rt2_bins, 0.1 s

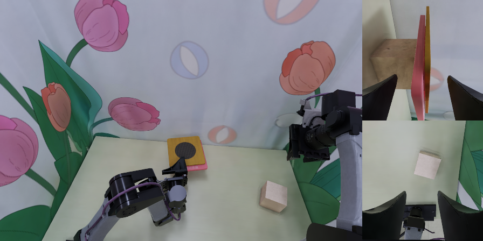R 272 -360 304, 44 0 -90, -4 -100 -1, 49. L 345 21 88, 98 22 0, 1 -2 100, 78. Camera -103 -6 815, 70 5 -71, 8 -100 1

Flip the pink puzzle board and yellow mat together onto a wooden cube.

0 128 128 128 128 128 128 109 128 128 128 128 129 128 27
